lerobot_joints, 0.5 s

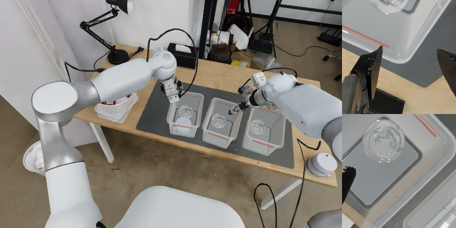R joints -112 -72 54 74 123 -37 -24, 658 -141 166, 30 24 -92, 63 -78 0, 99. L joints -52 -58 86 -75 0 -21 62, 667 166 178, 39 -5 -92, -41 89 -22, 55. Camera 37 7 924, 56 16 -81, 26 -97 -1
{"right_j1.pos": -112.0, "right_j2.pos": -71.7, "right_j3.pos": 54.2, "right_j4.pos": 73.5, "right_j5.pos": 122.8, "right_j6.pos": -36.5, "right_j7.pos": -23.7, "right_grip.pos": 97, "left_j1.pos": -52.4, "left_j2.pos": -58.2, "left_j3.pos": 85.8, "left_j4.pos": -75.3, "left_j5.pos": -0.3, "left_j6.pos": -20.7, "left_j7.pos": 62.1, "left_grip.pos": 54}

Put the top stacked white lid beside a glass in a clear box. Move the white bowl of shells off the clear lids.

{"right_j1.pos": -107.5, "right_j2.pos": -65.7, "right_j3.pos": 39.6, "right_j4.pos": 71.5, "right_j5.pos": 102.3, "right_j6.pos": -25.9, "right_j7.pos": -46.8, "right_grip.pos": 100, "left_j1.pos": -51.1, "left_j2.pos": -30.8, "left_j3.pos": 78.5, "left_j4.pos": -86.5, "left_j5.pos": -16.9, "left_j6.pos": 4.8, "left_j7.pos": 63.3, "left_grip.pos": 44}
